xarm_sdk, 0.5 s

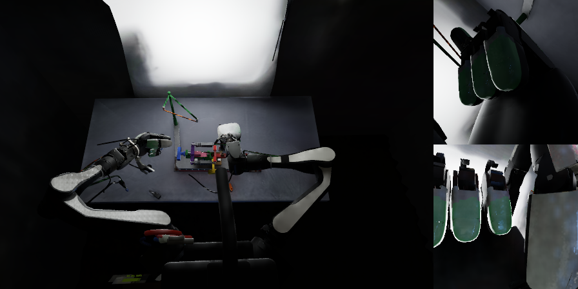R 382 -27 183, 6 54 -84, -100 9 -2, 0, tips 31 78 64, 35 55 70, 15 70 -3, 30 67 -19, 44 66 -31. L 386 199 228, 18 -98 -9, 68 19 -71, 53, tips 5 -114 87, 5 -36 91, 16 -80 19, 36 -79 13, 54 -79 7. Camera -132 25 1203, 46 -3 -89, -1 -100 2
right.set_servo_cartesian([382.0, -26.7, 183.1, -178.7, 33.2, -94.5])
right.set_gripper_position(0)
right.move_thumb(30.9, 77.6, 63.7)
right.move_index(34.8, 54.9, 69.9)
right.move_middle(14.8, 69.7, -3.2)
right.move_ring(29.8, 66.9, -18.8)
right.move_little(43.9, 66.1, -31.4)
left.set_servo_cartesian([386.4, 198.6, 228.3, -97.5, 44.2, -174.6])
left.set_gripper_position(456)
left.move_thumb(5.4, -113.6, 87.1)
left.move_index(4.9, -35.9, 90.9)
left.move_middle(16.0, -79.5, 19.4)
left.move_ring(36.0, -78.9, 13.2)
left.move_little(54.0, -79.4, 7.2)

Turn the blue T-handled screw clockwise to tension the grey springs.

right.set_servo_cartesian([382.0, -26.6, 183.1, -178.7, 33.3, -94.4])
right.move_index(34.8, 54.1, 70.2)
left.set_servo_cartesian([384.0, 200.5, 222.3, -91.3, 33.7, -160.0])
left.set_gripper_position(429)
left.move_thumb(5.4, -113.8, 87.1)
left.move_ring(35.9, -78.9, 13.2)
